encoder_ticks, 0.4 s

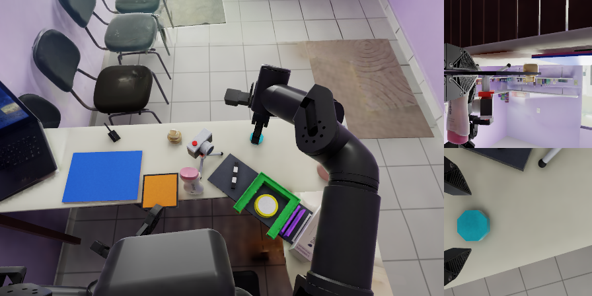R joints 73 -163 -40 -62 -67 37 47, 569 -222 53, 0 0 -100, 95 -31 0, 72. L joints -26 58 -107 -120 150 -54 -59, 305 134 30, 89 -45 1, -1 0 100, 5. Camera 81 -72 919, 45 -2 -89, -4 -100 0
2875,198,1594,1341,1283,2464,2586,72,1758,2711,835,682,3750,1430,1379,5

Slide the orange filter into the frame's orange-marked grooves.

2875,198,1594,1341,1283,2464,2586,72,1733,2873,676,549,3640,1454,1365,0
